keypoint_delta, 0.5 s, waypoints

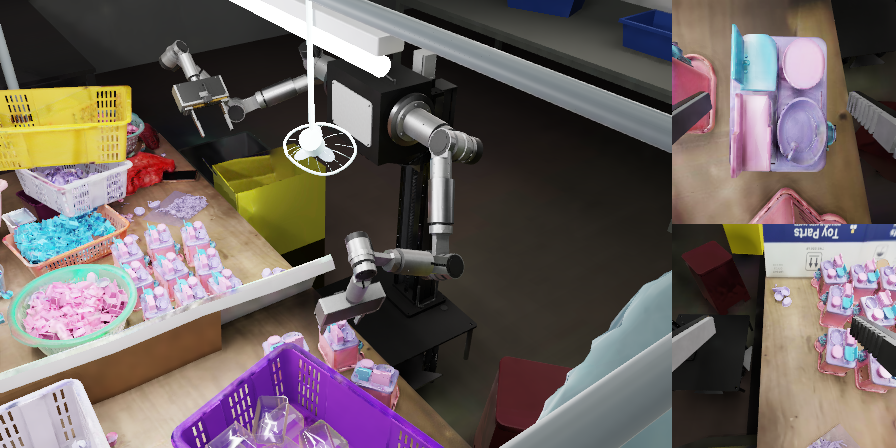R -381 911 1863, 41 64 -65, -84 0 -54, 92. L 10 1167 1235, -18 90 39, 91 0 41, 91. Base. Camera 1278, 0 56 83, 100 0 0

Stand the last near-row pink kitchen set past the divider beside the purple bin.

R500500500503500503496500498 L510441499504497505497500500 B500500500
